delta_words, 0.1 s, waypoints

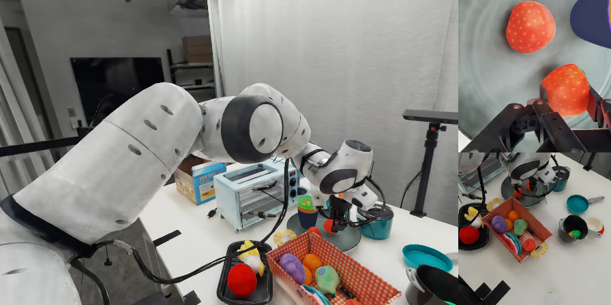R 326 515 706, -3 95 32, 22 -30 93, 42. Camera 570, -3 28 96, 99 10 0

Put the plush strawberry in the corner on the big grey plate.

R right 15 down 23 away 16 tipaway 3 cw 3 close 40
